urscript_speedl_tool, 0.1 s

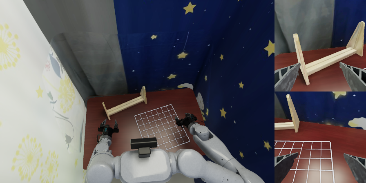R 309 1093 490, -26 57 78, 95 0 31, 78. L -204 1099 454, 5 33 94, 100 1 -5, 67. Camera 1286, -1 84 54, 100 1 0

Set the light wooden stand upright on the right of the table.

speedl(in_tool([0.000, 0.000, 0.000, 0.00, 0.00, 0.00]), a=5) # right
rq_move(0) # right
speedl(in_tool([0.061, -0.064, 0.107, 0.27, -0.58, -0.24]), a=5) # left
rq_move(108) # left
